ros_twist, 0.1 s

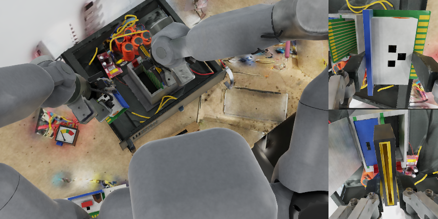R 470 -8 202, 31 14 -94, -43 90 -1, 20. L 380 132 211, 14 -31 -94, -40 85 -34, 55. Camera 4 45 1293, 28 -5 -96, -19 -98 0

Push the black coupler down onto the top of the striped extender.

right_twist: {linear: {x: 0.004, y: -0.002, z: 0.000}, angular: {x: 0.00, y: 0.00, z: 0.00}}
right_gripper: {position: 0.000}
left_twist: {linear: {x: 0.000, y: 0.000, z: 0.000}, angular: {x: 0.00, y: 0.00, z: 0.00}}
left_gripper: {position: 0.014}
